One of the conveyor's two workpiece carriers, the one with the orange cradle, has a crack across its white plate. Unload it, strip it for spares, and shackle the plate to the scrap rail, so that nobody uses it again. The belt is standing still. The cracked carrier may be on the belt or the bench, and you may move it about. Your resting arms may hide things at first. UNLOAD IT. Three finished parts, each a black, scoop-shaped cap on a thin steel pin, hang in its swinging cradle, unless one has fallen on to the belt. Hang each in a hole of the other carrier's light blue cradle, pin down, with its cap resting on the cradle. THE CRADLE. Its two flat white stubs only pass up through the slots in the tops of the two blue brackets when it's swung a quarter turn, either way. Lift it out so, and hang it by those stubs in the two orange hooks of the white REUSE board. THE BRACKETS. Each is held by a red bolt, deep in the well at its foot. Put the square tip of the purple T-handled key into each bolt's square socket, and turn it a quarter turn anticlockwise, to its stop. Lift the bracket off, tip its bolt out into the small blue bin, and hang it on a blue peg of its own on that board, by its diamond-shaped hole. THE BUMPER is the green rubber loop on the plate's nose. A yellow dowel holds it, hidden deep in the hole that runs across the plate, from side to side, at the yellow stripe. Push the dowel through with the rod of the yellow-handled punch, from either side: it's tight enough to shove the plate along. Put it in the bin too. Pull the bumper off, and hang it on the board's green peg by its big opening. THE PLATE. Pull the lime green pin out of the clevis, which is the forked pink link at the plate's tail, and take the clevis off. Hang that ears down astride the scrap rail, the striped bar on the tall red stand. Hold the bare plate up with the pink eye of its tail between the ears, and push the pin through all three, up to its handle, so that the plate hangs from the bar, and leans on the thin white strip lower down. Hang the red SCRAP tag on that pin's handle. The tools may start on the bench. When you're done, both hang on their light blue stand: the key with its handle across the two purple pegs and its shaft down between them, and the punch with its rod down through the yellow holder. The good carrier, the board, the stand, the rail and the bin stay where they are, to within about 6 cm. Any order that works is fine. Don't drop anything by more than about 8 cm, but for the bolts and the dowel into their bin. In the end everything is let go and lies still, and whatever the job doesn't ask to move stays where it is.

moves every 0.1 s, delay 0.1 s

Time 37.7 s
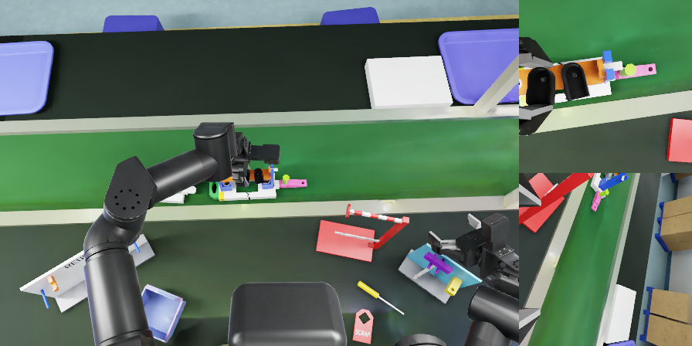C568 R614749321467558575592501539107e596739209 L487779364517599498490500400044e433685304

L500466502
L501466502
L501466502
L501466502
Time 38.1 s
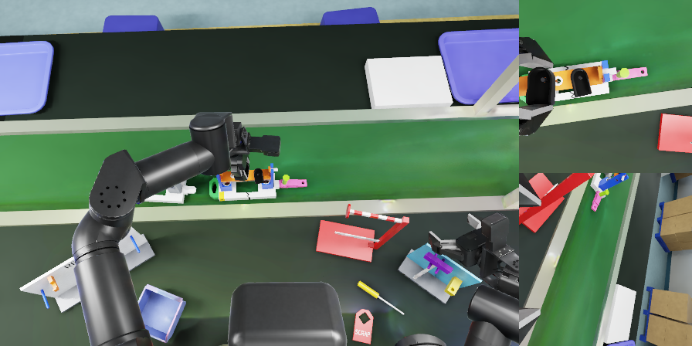C568 R614749321467558575592501539107e596739209 L487767364517599498490500400044e430678304

L500466502
L500479501
L501492501
hold
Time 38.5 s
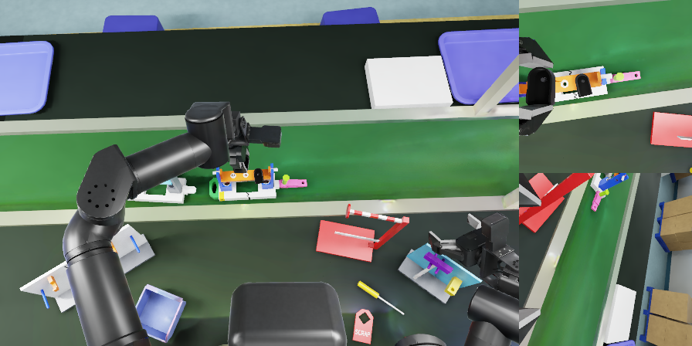C568 R614749321467558575592501539107e596739209 L487757364517599499490501400044e428673304

hold
L492497504500500499490e494501498
L471491517500499496490e481504494
L443485529501498495490e468508488
L419484530501496497490e461509484
